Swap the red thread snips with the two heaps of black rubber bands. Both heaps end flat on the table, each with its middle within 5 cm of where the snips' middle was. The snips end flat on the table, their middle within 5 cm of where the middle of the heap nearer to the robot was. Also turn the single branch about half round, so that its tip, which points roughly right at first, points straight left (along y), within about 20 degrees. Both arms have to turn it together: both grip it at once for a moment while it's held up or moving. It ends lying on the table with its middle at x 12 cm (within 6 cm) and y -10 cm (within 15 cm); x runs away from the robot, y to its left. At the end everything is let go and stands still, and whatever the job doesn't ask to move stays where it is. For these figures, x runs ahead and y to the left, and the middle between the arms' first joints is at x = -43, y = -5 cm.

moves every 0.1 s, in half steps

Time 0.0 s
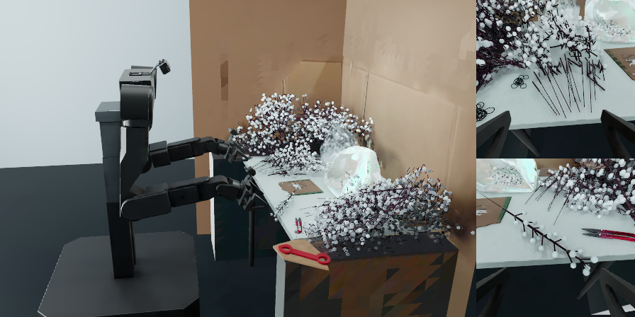C520 R526686638591540512513501401099e408680612 L511682750593536512513499401099e390680745

R505484495499492506495 L502500514498506514495
R509468491499486510495 L504502533496512530495
R528454475493478507492 L511482556502514529492
R536454471493472509492 L515472565503512525492
R536472458488472513492 L513478554502512527492
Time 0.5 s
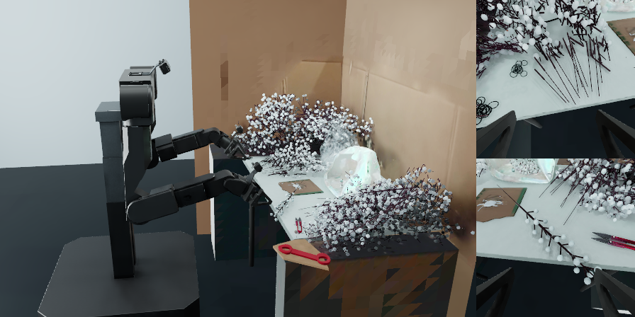C520 R527682638582550527530503405088e416677602 L510684755581558500502498400088e395677757

R533488462488472516492 L511488552504514529492
R534502460487474518492 L513492556504514531492
R535502462487474518492 L510500560504512533492
R534504460483472518492 L512498558506510531492
R533504464483472518492 L509502556508512533492
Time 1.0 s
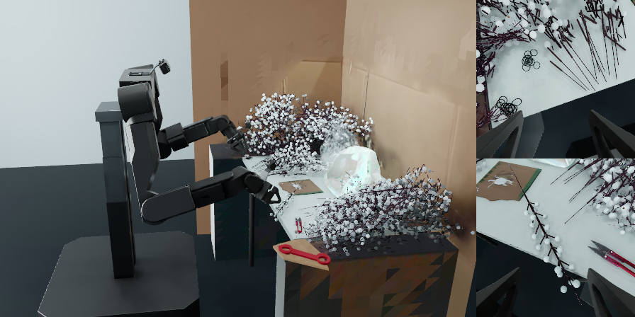C520 R534680632561566544558501418071e434667584 L511682766559581491486499401070e407668775

R533508462483474518492 L509502550505514535492
R533506466483472518492 L509502554507512535492e552434580
R531508464481472518492 L511502552510512534492e549424583
R534506460480474515492 L504504561515514536492
R532506460480474515492 L505508553512514534492
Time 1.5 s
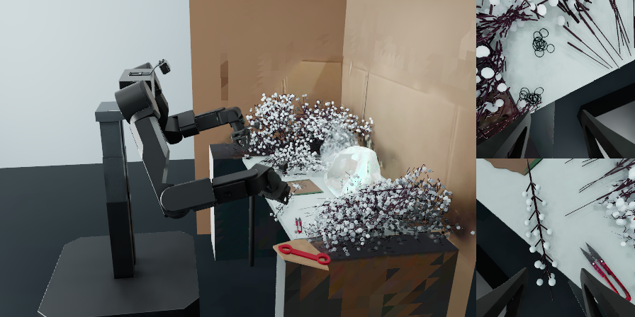C520 R539681627537580547579500438056e451654576 L511682776530595491471501404054e420654791

R531506462480474515492 L507510549510512534493e552410564
R532504460480474515492 L503526551512510534500e550406561
R534504460480474513492 L500534573522510531500
R532504460478476511495 L500542542509504521500
R530506460478476511500e568428501 L500546518502498512500e523470511
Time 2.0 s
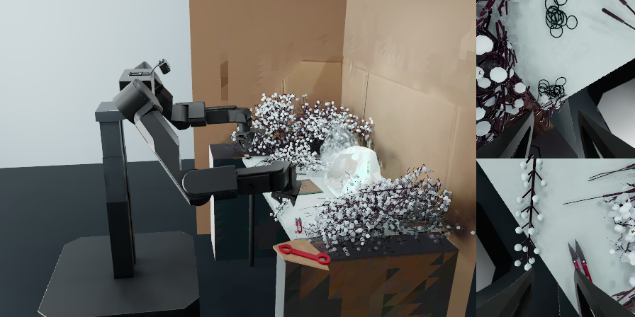C520 R545682622516590540593500464044e469640576 L512689784509600497461501408048e429640800

R529506462478476511500e568424507 L501536506499498506500e516470514
R529506453475476509500 L496524516503500506500
R528512457475476507500 L498510528504494503500
R526520469479476507500 L502506518
R523526497487480506500 L502506512e508468515
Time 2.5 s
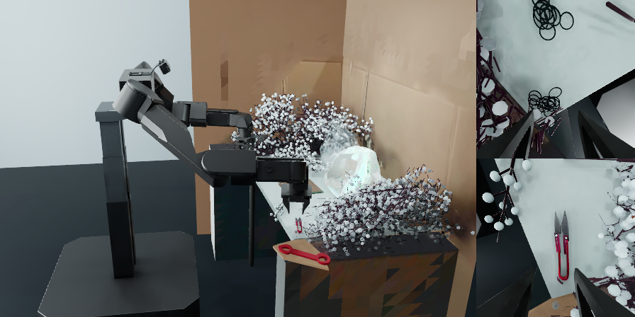C520 R551685611504598521599498488044e483625581 L512694782507600496460499408048e432637801

R517524506495486505500e544450532 L502506512e512462518
R508526497494490503500e536450521 L497498524
R506512487490496503500 L501496520
R502512488494498503500 L502498514
R501514492 L502498512e507472511
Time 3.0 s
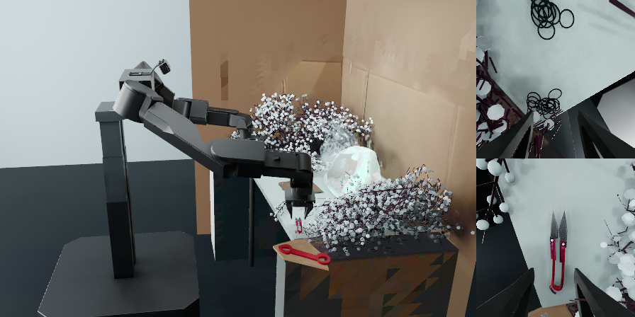C520 R553690610501598518600500495044e489618585 L512695782506600496460499408048e433633802

R502512500 L502498512e508468513
R503506508 L499494520
R503508505 L499498510
R503508506e511484508 L499500506
R503510505e511482510 L499500506e507474509
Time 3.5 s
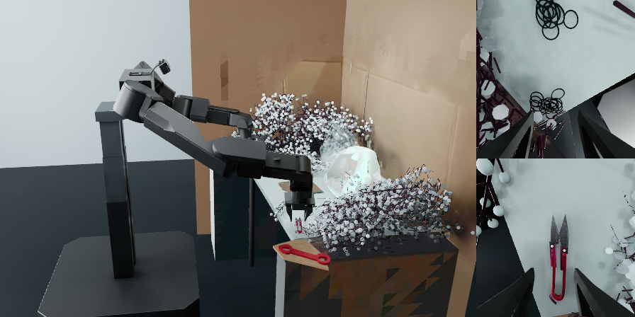C520 R553693612500598519600500495044e490617587 L512695783506600497461500408048e434630804

R503508492 L499500506e509470511
R505502493 L497498508
L499498504
R504496503 L499498504
R506494503
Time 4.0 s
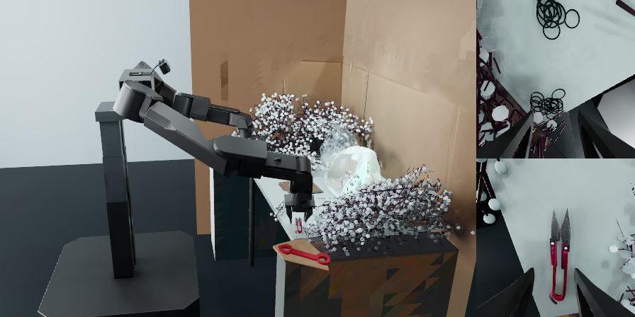C520 R553695610500598517600501495044e491616587 L512695784506600497460500408048e435627804

R505496505 L499498504
R505496505 L499498504
R501498504 L499498504
L499498504
L499498504
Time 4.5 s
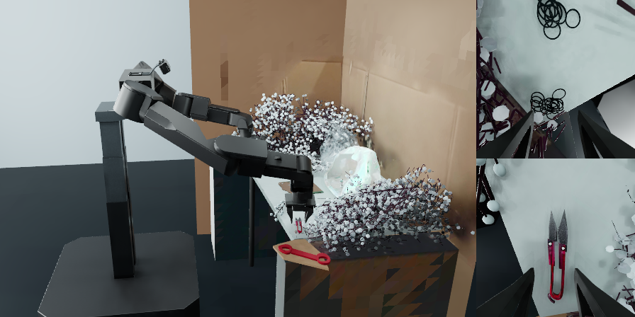C520 R553694611500599517600500495044e491616588 L512695784506600497460500408048e435627804

L499498504
L499498504
L501498504502514502500
L503500505501530504500
L509502505503532505500
L512506504505530507500
L510510497505530509500e540476489
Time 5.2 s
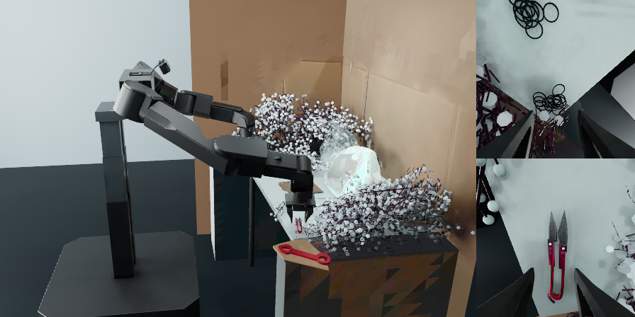C520 R553694611500599517600500495044e491616588 L512694785502600498439500421048e439624804

L511510495505532507500e542474488
L509508491505536507500
L510508487503534506500
L512508484502520502500
L511506479498506500500
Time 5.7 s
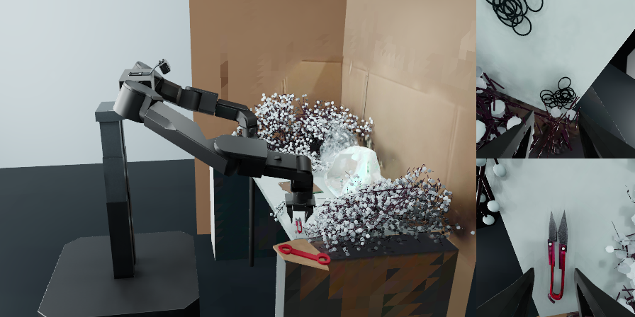C520 R553694611500599517600500495044e491616588 L513694789498600504422501438047e445619803

L505508475
L505508475
L505508475
L505508475
L505504478
L504502486
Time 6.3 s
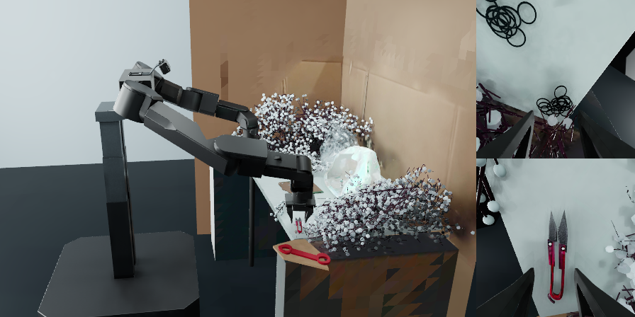C520 R553694611500599517600500495044e491616588 L513696787498600504421500439047e446619802

L503500494
L503498494
L503498496
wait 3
R503500505 L504502499
R505502511 L508502499
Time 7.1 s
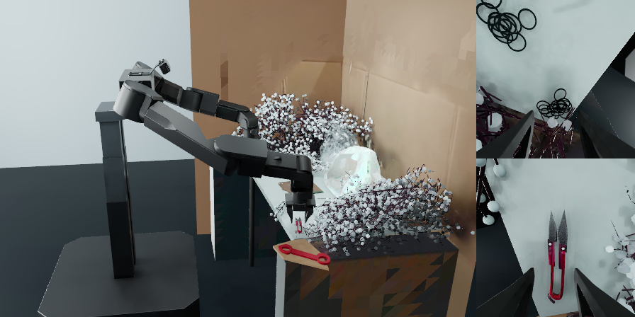C520 R553694611500598517600500495044e491616588 L514695786498600503421500439048e447619802

R503508510 L506506499
R503514506 L502510502
R500516498 L497516506502500502504
R499516494 L495518507
R501516496 L495516503
